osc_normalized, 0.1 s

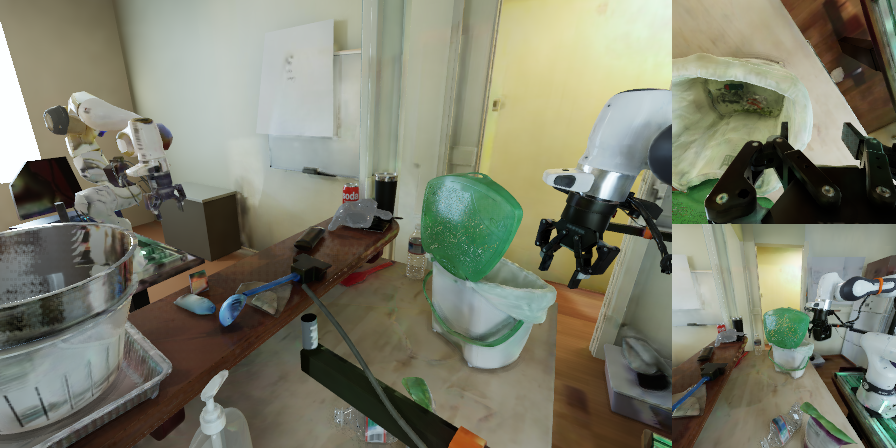R 308 -149 258, 14 7 -99, -86 51 -8, 62. Camera 259 590 580, 61 -72 -34, -76 -65 0

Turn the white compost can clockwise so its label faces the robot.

[0.003, 0.000, 0.000, 0.000, 0.000, 0.000, -0.41]
